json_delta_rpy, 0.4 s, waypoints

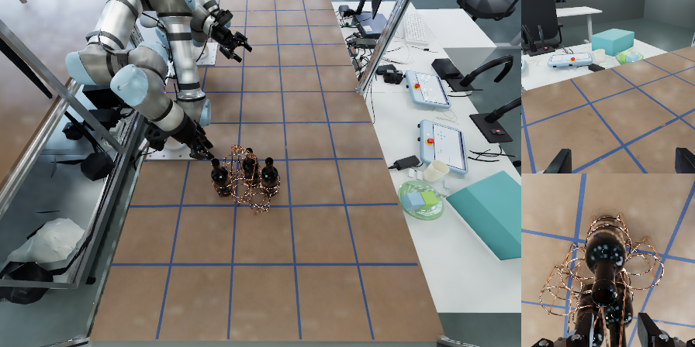R 261 -642 300, 37 6 -93, -19 98 -1, 43. L 366 -99 289, 79 -45 -43, -50 -87 0, 88. Camera 441 -1060 896, -1 49 -87, 100 0 -1

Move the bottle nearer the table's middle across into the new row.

{"right": {"position": {"x": -6.7, "y": 2.7, "z": -10.5}, "rotation": {"roll": 1.6, "pitch": -1.9, "yaw": -10.0}}, "left": {"position": {"x": 0.0, "y": 0.1, "z": 0.1}, "rotation": {"roll": 0.0, "pitch": 0.0, "yaw": 0.1}}}
